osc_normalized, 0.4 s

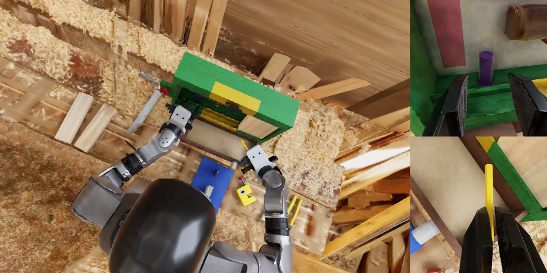R 323 -149 87, 52 49 -70, 83 -48 28, 6. L 369 94 103, 98 -6 -17, -6 -100 0, 35. Camera 71 32 857, 28 -3 -96, 46 -87 16

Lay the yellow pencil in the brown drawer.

[0.063, 0.254, -0.020, -0.034, -0.011, 0.278, 1.00, 0.000, 0.000, 0.000, 0.000, 0.000, 0.000, 0.17]
